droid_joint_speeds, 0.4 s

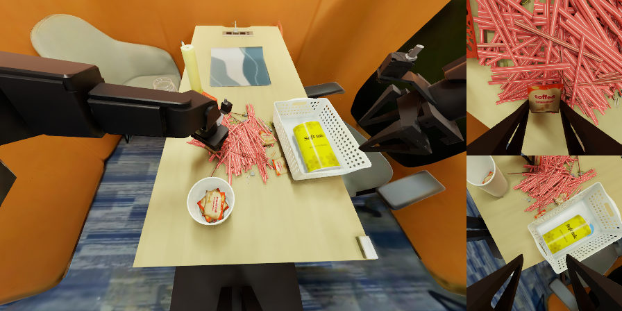R joints -103 78 102 -129 -92 15 67, 399 -245 220, 15 34 -93, 91 -42 0, 69. L joints 75 -29 -101 111 83 49 -65, 500 79 43, 11 -6 -99, -58 -81 -1, 49. Torso joints 120. Base. Camera 221 24 444, 51 -2 -86, -2 -100 1

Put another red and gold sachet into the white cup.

[0.00, 0.00, 0.00, 0.00, 0.00, 0.00, 0.00, 0.32, 0.05, -0.01, 0.01, 0.05, 0.02, 0.00, -0.04, 0.54, 0.000, 0.000, 0.000, 0.000]
